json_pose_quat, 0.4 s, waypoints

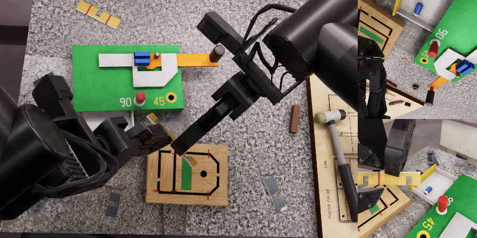R 322 -38 111, -62 35 -70, 61 -35 -71, 31. L 318 0 116, 46 -56 -69, 62 -35 70, 2. Camera 142 55 866, 28 -9 -96, 30 -94 18
{"right": {"position": [0.322, -0.038, 0.111], "rotation": [0.333, -0.798, -0.463, 0.193], "gripper": 0.031}, "left": {"position": [0.318, 0.000, 0.116], "rotation": [0.387, 0.817, 0.419, 0.085], "gripper": 0.002}}

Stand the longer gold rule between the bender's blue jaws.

{"right": {"position": [0.325, -0.040, 0.114], "gripper": 0.034}, "left": {"position": [0.321, 0.001, 0.117], "rotation": [0.387, 0.815, 0.422, 0.086], "gripper": 0.000}}
